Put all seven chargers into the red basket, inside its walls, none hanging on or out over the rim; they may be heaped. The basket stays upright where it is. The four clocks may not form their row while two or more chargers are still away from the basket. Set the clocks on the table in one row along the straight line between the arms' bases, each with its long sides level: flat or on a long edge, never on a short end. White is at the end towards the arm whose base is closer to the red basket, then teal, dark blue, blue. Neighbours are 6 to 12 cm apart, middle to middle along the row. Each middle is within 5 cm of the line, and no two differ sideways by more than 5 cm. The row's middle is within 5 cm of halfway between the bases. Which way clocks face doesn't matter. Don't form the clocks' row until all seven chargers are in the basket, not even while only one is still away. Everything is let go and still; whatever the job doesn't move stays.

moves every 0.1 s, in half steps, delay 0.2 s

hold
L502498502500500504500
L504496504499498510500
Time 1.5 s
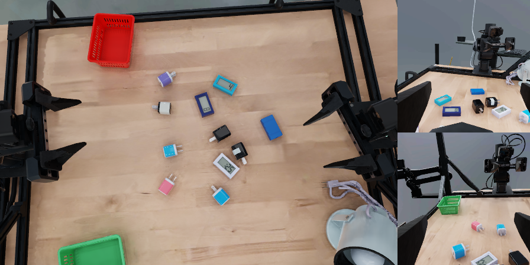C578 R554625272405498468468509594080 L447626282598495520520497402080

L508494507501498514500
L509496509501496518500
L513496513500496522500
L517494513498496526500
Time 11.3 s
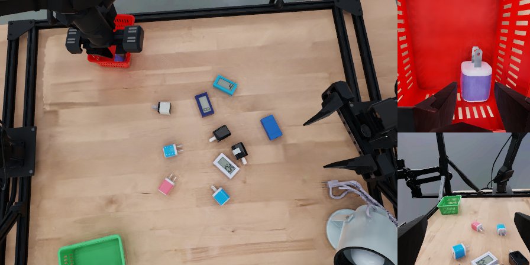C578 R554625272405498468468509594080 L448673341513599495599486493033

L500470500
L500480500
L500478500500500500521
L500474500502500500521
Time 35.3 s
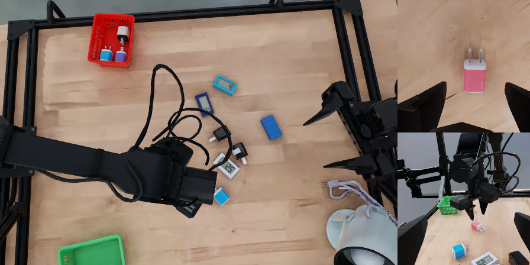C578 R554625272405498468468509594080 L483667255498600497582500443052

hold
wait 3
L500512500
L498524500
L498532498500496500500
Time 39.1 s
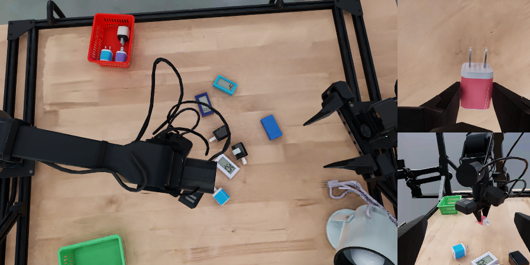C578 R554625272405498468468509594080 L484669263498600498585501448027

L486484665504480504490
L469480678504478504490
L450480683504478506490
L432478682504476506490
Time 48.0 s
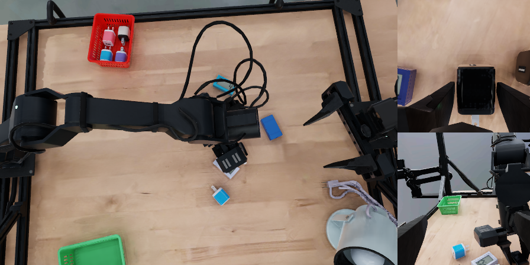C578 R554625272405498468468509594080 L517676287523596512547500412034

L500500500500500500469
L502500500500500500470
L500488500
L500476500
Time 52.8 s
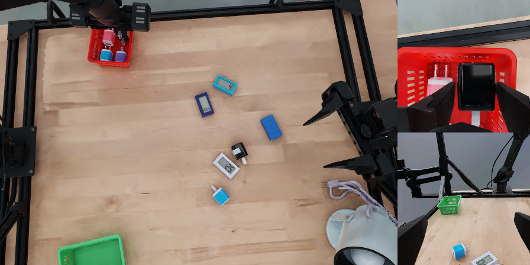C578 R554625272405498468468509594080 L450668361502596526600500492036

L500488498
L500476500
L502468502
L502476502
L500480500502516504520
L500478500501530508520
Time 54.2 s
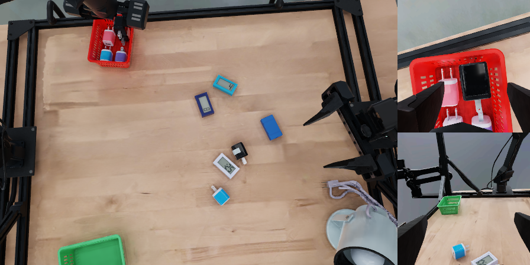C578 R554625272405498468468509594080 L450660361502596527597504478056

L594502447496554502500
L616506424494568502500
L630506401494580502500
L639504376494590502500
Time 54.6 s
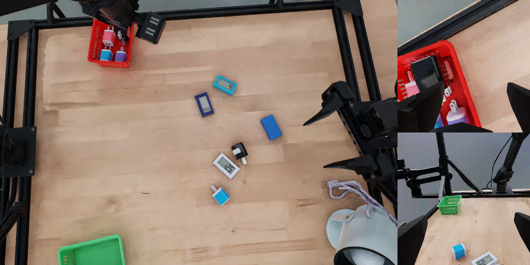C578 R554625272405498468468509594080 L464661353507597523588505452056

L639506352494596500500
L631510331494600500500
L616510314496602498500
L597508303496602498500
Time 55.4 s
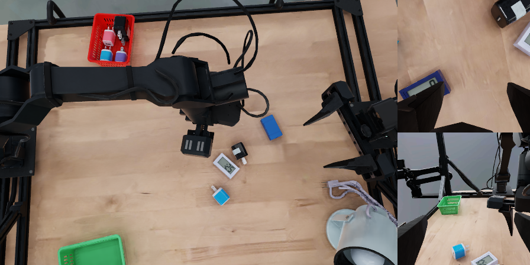C578 R554625272405498468468509594080 L510665285521598493473498404056

L508506364496560494500
L501504400496544496500
L500500440498526498500
L500500476500510498500
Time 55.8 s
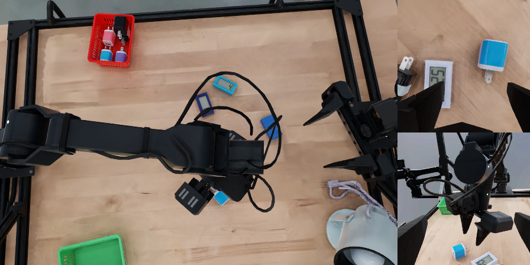C578 R554625272405498468468509594080 L513666254518596480432498427056

hold
hold
hold
hold
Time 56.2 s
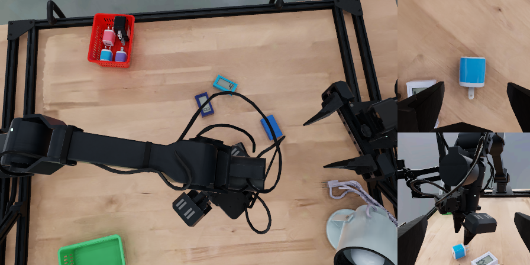C578 R554625272405498468468509594080 L513667248517596479426498433056

hold
L504510498500504500500
L506522496500508500500
L506526496500506500500
L504526496
L504524494
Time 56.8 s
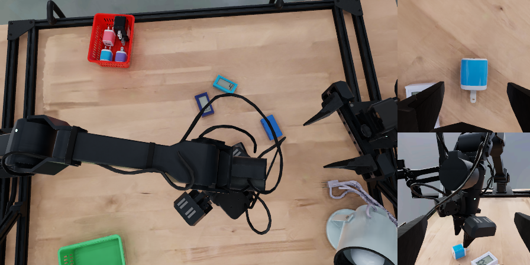C578 R554625272405498468468509594080 L513669248516596478424498435056

L504524494
L502520494
L502518494
L502516496
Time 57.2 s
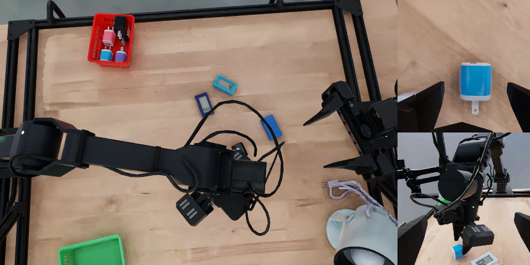C578 R554625272405498468468509594080 L514673247516596478424498435056

L502512498
L500508500500500502460
L500502500500500500460
L500500500500500500460
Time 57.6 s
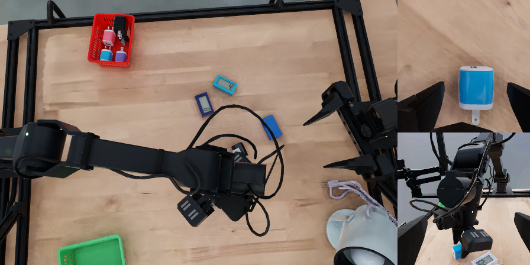C578 R554625272405498468468509594080 L515676247516596478424498435050

L500500502500500500471
L500500500500500500471
L498500500500500500471
L498488500
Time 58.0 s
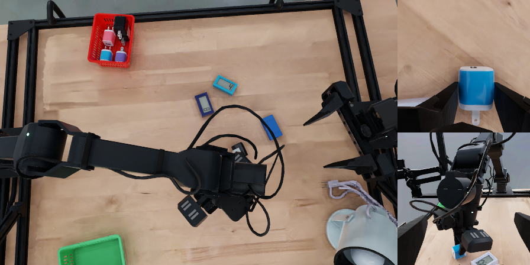C578 R554625272405498468468509594080 L515676247516596478424498435030

L500476500
L500468500498490502490
L502468500496480504490
L502470502493474508490
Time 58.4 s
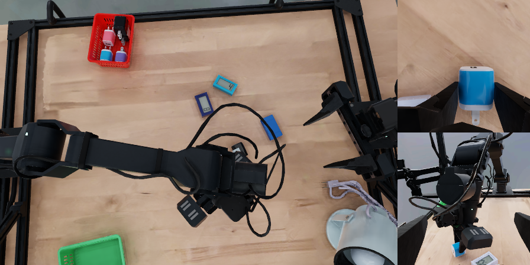C578 R554625272405498468468509594080 L515674247516596478424497435030

L500482500496484504490
L500492500
hold
hold
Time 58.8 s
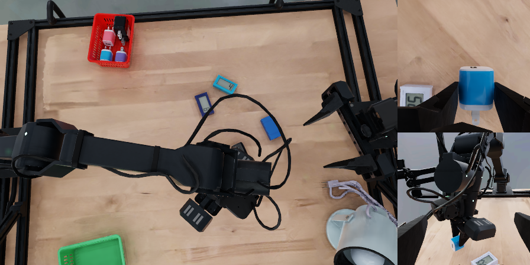C578 R554625272405498468468509594080 L515669247516596477434493425030

hold
L499498512502496502490
L501494542502482502490
L498490586502464502490
L492488632502446504490
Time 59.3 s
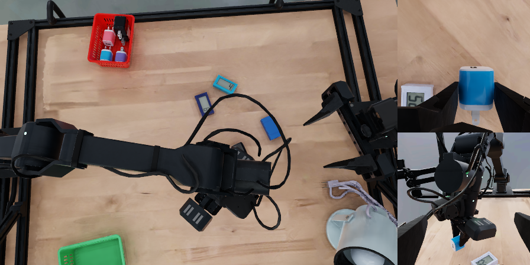C578 R554625272405498468468509594080 L515668248516596478435493424030

L482482667504432504490
L462480688504420506490
L439478704504410504490
L412480712504402504490
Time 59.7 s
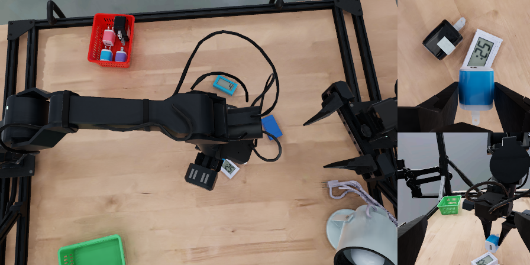C578 R554625272405498468468509594080 L513666276520597487469494405030

L388480708504396502490
L367480697504394500490
L349482675504396500490
L341486651504400498490
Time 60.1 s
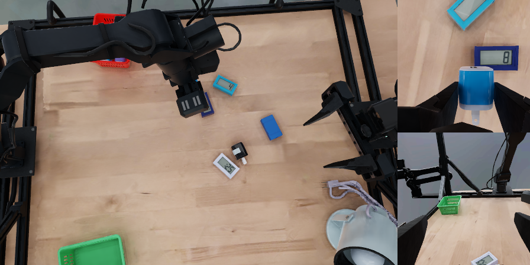C578 R554625272405498468468509594080 L495661319520598505538497407030

L336488624504406498490
L342490599506414498490
L358492572506424498490
L382496549506438498490
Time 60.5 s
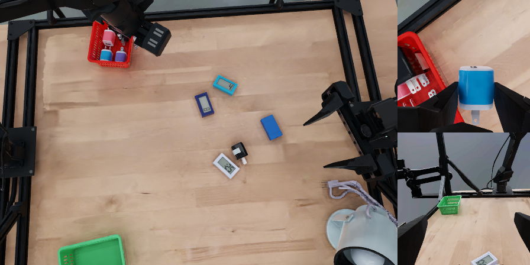C578 R554625272405498468468509594080 L463658349511597520588500452030

L412498530504454498490
L449500514502472498490
L479498507500490498490
hold
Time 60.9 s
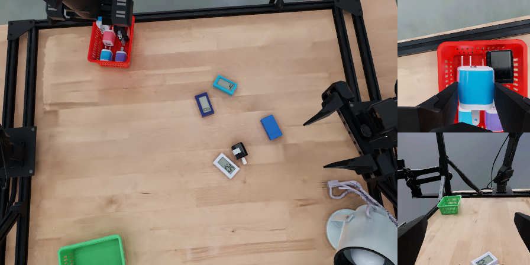C578 R554625272405498468468509594080 L441657359502596526599500489030

hold
hold
hold
hold
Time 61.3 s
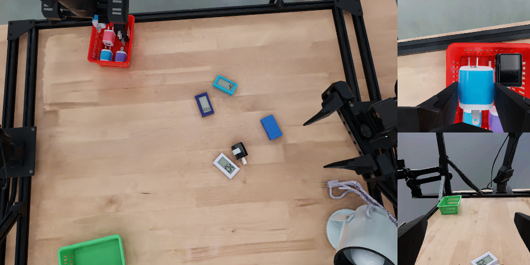C578 R554625272405498468468509594080 L440657359502596526600500492030

L500512500
L500526498
L502532498
L500520498
L500518500
L500522500
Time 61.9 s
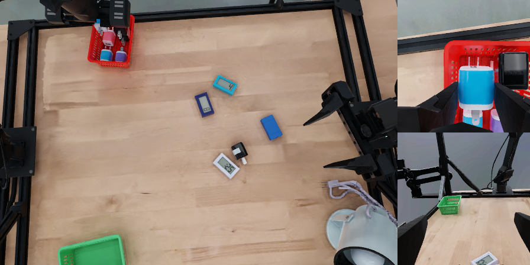C578 R554625272405498468468509594080 L440661359502596526600500492030

L500526500
L500522500
L500520500
L500518500
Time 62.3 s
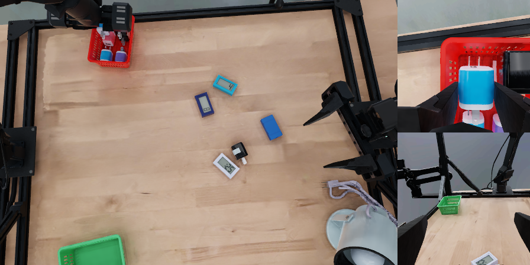C578 R554625272405498468468509594080 L440665359502596527600500492030

L500512500
L500504498500500500514
L500500498500500500505
hold
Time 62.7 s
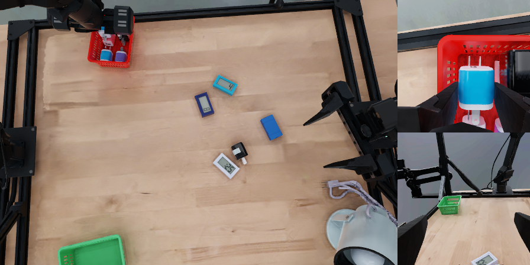C578 R554625272405498468468509594080 L440668359502596527600500492030

hold
hold
hold
hold
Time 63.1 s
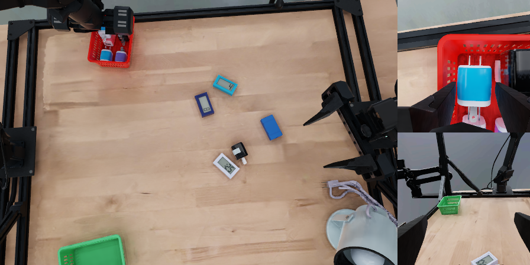C578 R554625272405498468468509594080 L439668359502596526600500492035

L498490500
L500478500
L502470500
L502474502
L500478502500500500505
L500476500500500500505
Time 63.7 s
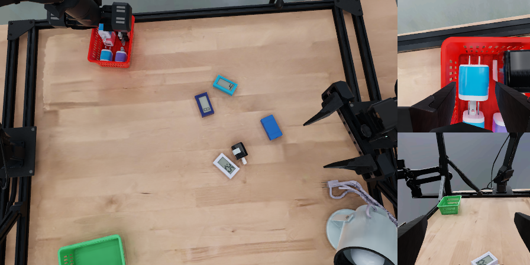C578 R554625272405498468468509594080 L439664359502596526600500492035

L500484500
L500494500
hold
hold
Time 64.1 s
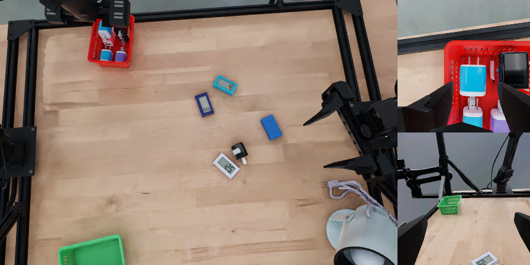C578 R554625272405498468468509594080 L439660359502596526600500492039

L504500498500502500500
L514500499500508502500
L528500496500518502500
L543500491498528502500
L555502486496538500500
L565500483498546500500
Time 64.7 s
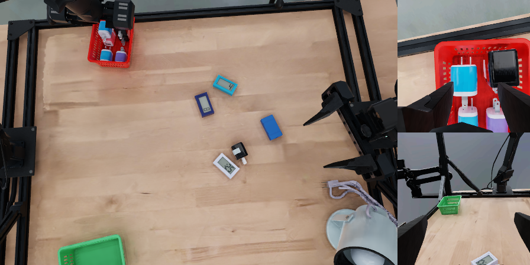C578 R554625272405498468468509594080 L443660358504596526599501484039

L576502476498552502500
L586500470498560500500
L593502463498566500500
L598504453500570500500
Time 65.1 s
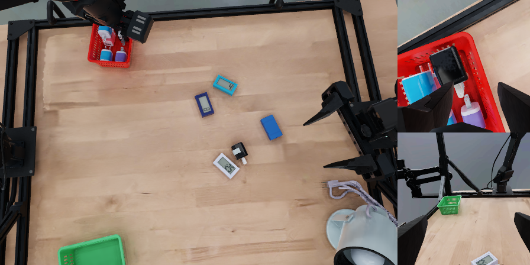C578 R554625272405498468468509594080 L457661354511597521588500453039

L600506445500574500500
L603504437502576498500
L601504429502578496500
L600506419504580496500
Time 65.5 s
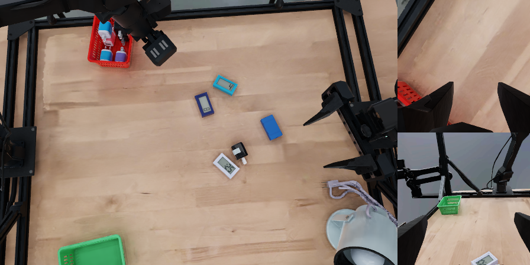C578 R554625272405498468468509594080 L477662343521597513555499416039

L597508413504582494500
L593506407505582492500
L587506402505580490500
L580506400507576490500
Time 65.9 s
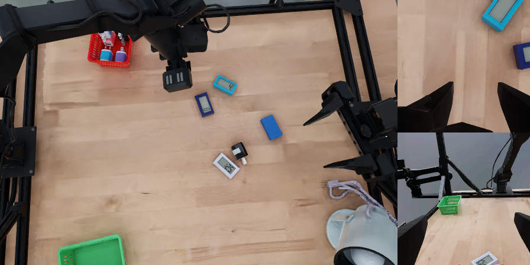C578 R554625272405498468468509594080 L497663326528596501502500400039

L572508399507574490500
L563506400505570488500
L553506402505566486500
L545506407505560486500
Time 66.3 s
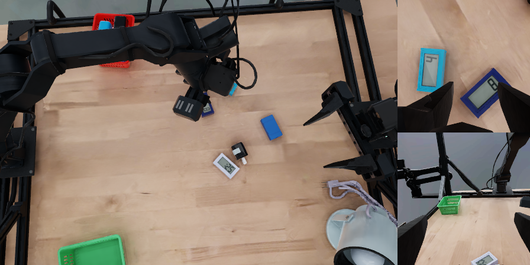C578 R554625272405498468468509594080 L512665306532594487451505413039

L539506413505556488500
L532506422503550488500
L525504432503540490500
L518504445503532492500
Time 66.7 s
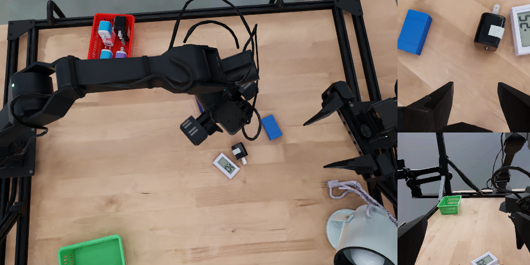C578 R554625272405498468468509594080 L520666287533591476421513440039

L511502461502522494500
L506500476500514496500
L503502492
hold
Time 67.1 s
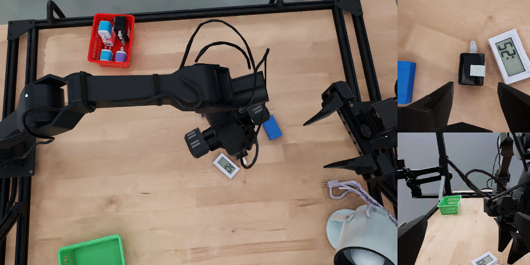C578 R554625272405498468468509594080 L523667277532590470411518458039

hold
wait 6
L502508496508500499500
L504512494518500497500
L505516492522500498500
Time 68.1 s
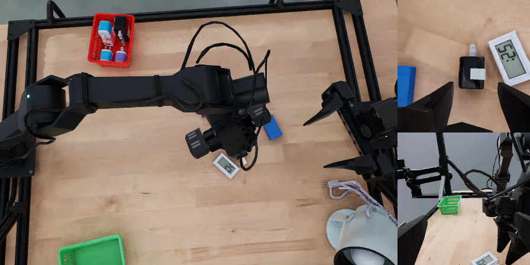C578 R554625272405498468468509594080 L523667277532590470411519459039

L506514496524500498500
L508520497514500499500
L508524497
L508526497
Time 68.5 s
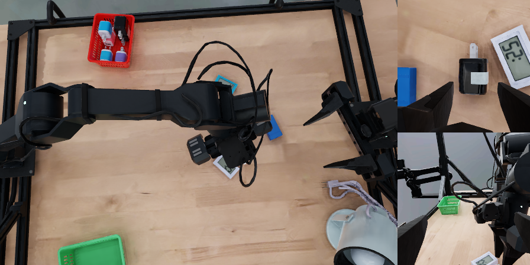C578 R554625272405498468468509594080 L524670275534593483411526463039

L508520497
L504510498
L504512498
L506516496
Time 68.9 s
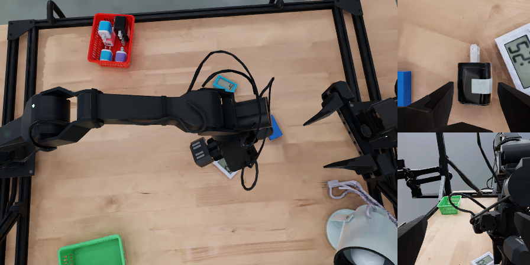C578 R554625272405498468468509594080 L526675275534593484411526463039

L504512498
L502504498500500500461
L500502498500500500461
L500500500500500500467
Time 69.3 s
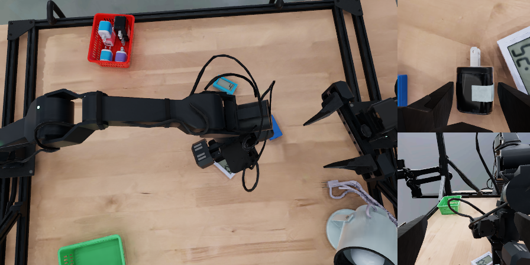C578 R554625272405498468468509594080 L527677275534593484411526463037

L500500502500500500467
L500500500500500500467
L500488500
L500476500
L500470502496490502490
L500470502492480503490
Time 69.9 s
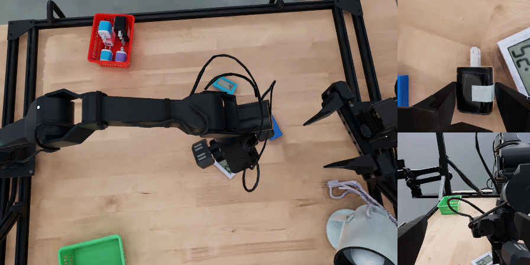C578 R554625272405498468468509594080 L527676274534593484411526464034

L500470502490474505490
L500480502494484504490
L500492500
hold
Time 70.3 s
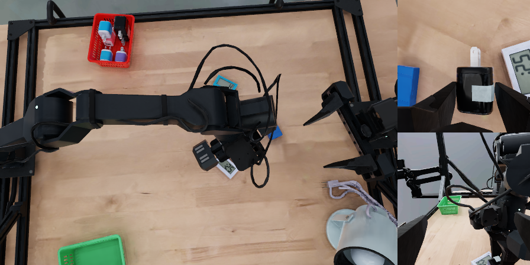C578 R554625272405498468468509594080 L527670274533593484415522451034

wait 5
L498500502
L495498510500494500490
L490498521498484504490
L485496535498476506490
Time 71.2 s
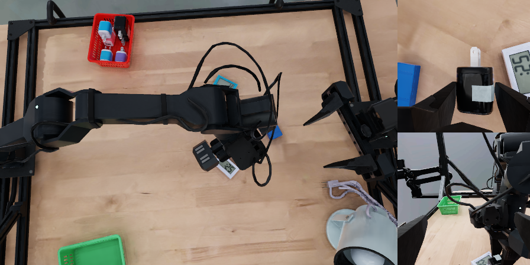C578 R554625272405498468468509594080 L527669275533593484416521450034

L479494545497468508490
L474494552497462508490
L468494560495454510490
L461492565495450510490
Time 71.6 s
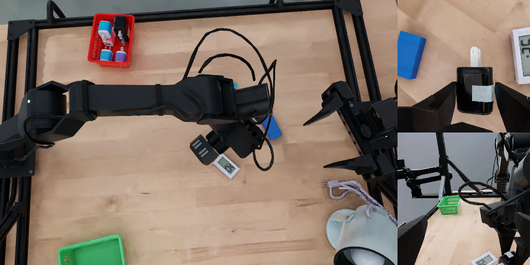C578 R554625272405498468468509594080 L524669282532594489425517436034

L455492571495444510490
L448492574495440508490
L442492578495436508490
L436490578495432508490
